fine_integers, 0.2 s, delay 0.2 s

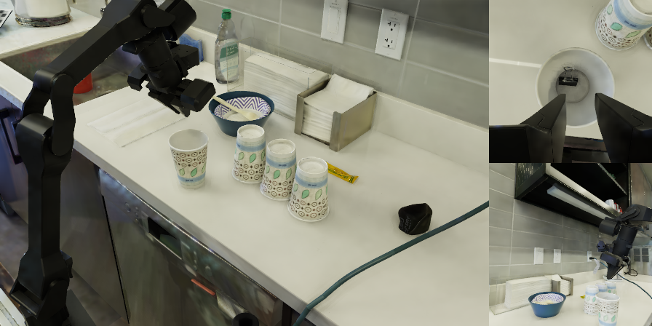R 382 95 191, 37 8 -93, 24 -97 1, 19. Camera -76 -648 659, 53 63 -57, 76 -64 0
38189,9525,19083,-30265,-3685,-5887,1946

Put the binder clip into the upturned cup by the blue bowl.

37988,9475,19415,-30262,-3679,-5879,1998
